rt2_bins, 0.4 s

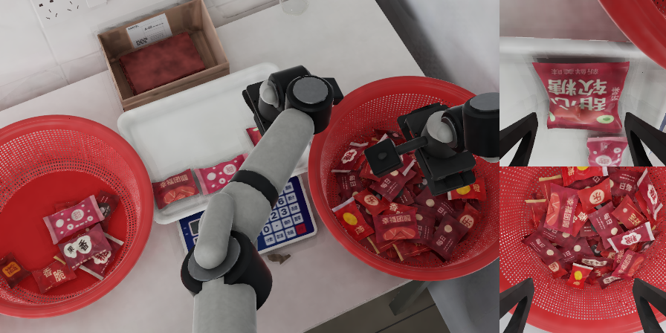R 337 -273 196, 1 -1 -100, 99 -11 1, 84. L 521 -101 118, 1 8 -100, -100 6 0, 75. Camera 48 159 1181, 37 -17 -91, -42 -91 0

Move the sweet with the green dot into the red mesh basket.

0 128 128 128 128 128 128 14 126 120 112 129 130 132 41
